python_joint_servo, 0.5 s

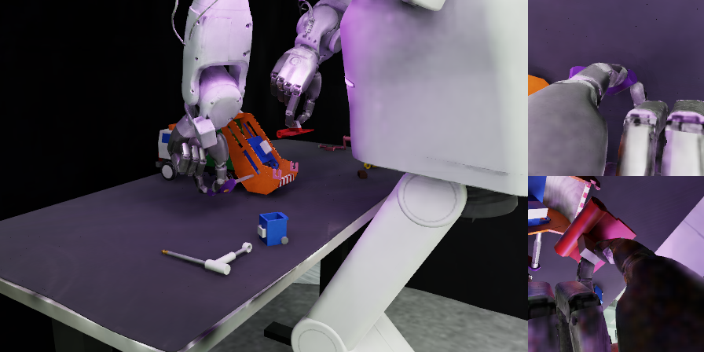R joints 115 -35 -34 117 -117 8 10, 314 -11 166, 7 -4 -100, -28 -96 2, 7, tips -35 -87 194, -32 -100 192, -18 -75 99, 1 -78 91, 19 -87 80. L joints 124 -8 -84 100 -31 -17 -9, 406 179 45, -27 -1 -96, 96 8 -27, 12, tips -39 85 193, -39 105 193, -17 75 101, 3 76 93, 21 82 84. Camera -227 922 338, 54 -80 -26, -83 -56 0
right.servo_j([2.002, -0.619, -0.597, 2.044, -2.038, 0.147, 0.167])
right.gripper.move(0.007)
right.move_thumb(-0.035, -0.087, 0.194)
right.move_index(-0.032, -0.100, 0.192)
right.move_middle(-0.018, -0.075, 0.099)
right.move_ring(0.001, -0.078, 0.091)
right.move_little(0.019, -0.087, 0.080)
left.servo_j([2.165, -0.141, -1.470, 1.747, -0.541, -0.298, -0.150])
left.gripper.move(0.012)
left.move_thumb(-0.039, 0.085, 0.193)
left.move_index(-0.039, 0.105, 0.193)
left.move_middle(-0.017, 0.075, 0.101)
left.move_ring(0.003, 0.076, 0.093)
left.move_little(0.021, 0.082, 0.084)

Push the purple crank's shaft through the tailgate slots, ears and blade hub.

right.servo_j([1.999, -0.543, -0.627, 2.100, -2.169, 0.154, 0.092])
right.gripper.move(0.000)
left.servo_j([2.162, -0.152, -1.460, 1.738, -0.569, -0.282, -0.149])
left.gripper.move(0.000)
